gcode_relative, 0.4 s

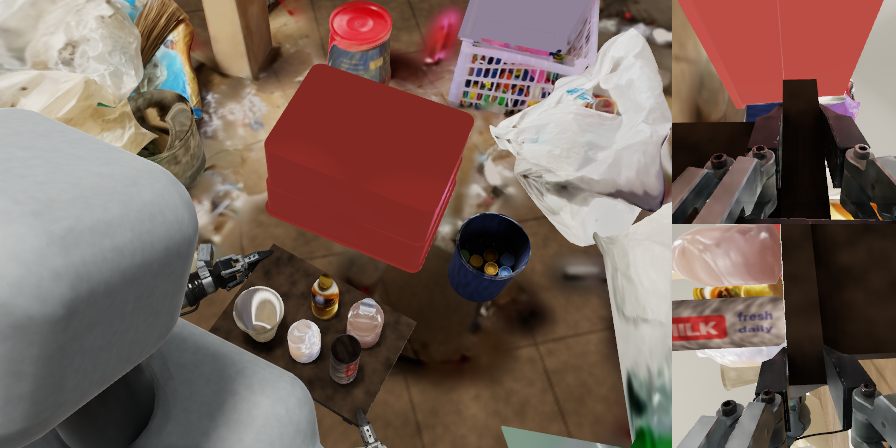R 189 -152 153, 68 73 -3, -3 -2 -100, 22. L 404 159 148, 80 -60 -4, 4 -2 100, 22. Camera -6 -197 1253, 43 21 -88, 44 -90 0

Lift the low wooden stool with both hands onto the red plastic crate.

T1 G91 G1 X23.7 Y3.9 Z81.2 A-0.1 B0.0 C-5.9 S0.0
T2 G91 G1 X21.3 Y4.4 Z80.9 A0.2 B-0.3 C0.5 S0.0
